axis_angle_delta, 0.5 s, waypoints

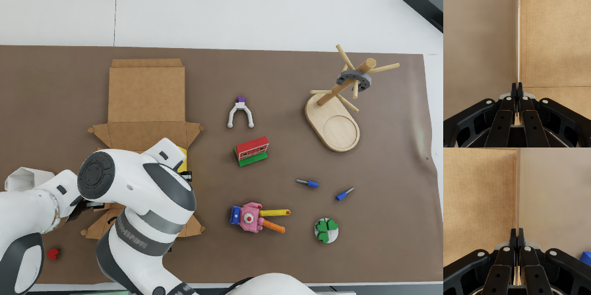R 474 112 86, 1 -18 -98, 5 -98 18, 4. L 409 342 87, 3 -2 -100, 3 -100 2, 4. Camera 462 0 751, 15 -2 -99, 1 -100 2

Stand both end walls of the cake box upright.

right position: -0.4 1.1 -0.2; rotation: 0.98 0.13 0.18 0.9; gripper: 0.0
left position: -0.9 -0.6 -0.5; rotation: 0.96 0.22 0.15 9.0; gripper: 0.0
